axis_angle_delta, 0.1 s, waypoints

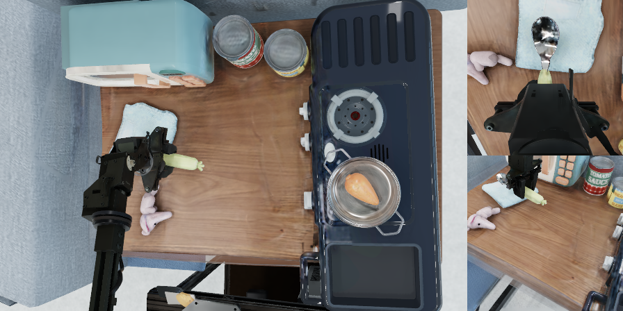R 329 74 53, 2 1 -100, 99 -12 2, 21. Camera 366 -222 750, -3 26 -97, 7 -96 -26

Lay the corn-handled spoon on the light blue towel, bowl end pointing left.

position: 2.0 3.2 -1.0; rotation: -0.05 0.14 0.99 5.2; gripper: 0.0
